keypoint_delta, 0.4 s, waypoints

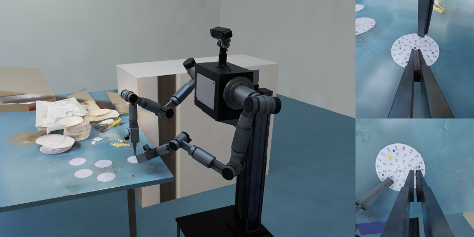R -232 810 1677, 0 100 0, -19 0 98, 3. L -203 820 1630, -61 52 60, 70 0 71, 0. Base. Camera 837, 0 34 94, 100 0 0

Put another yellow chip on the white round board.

R500504500498501506500500497 L500501500502503499502503499 B500500500
